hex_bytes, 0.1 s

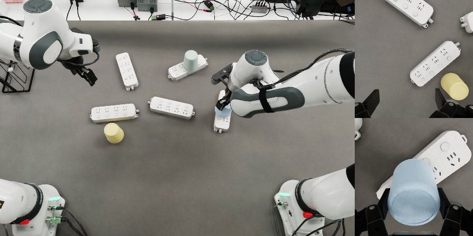R 239 940 469, -5 100 2, 80 3 60, 68. L -352 792 502, -1 100 0, 83 1 -56, 88. Camera 1034, 2 92 39, 100 -2 0

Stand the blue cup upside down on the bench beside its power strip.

7868597CA7F77F3805B04800800800800800800001
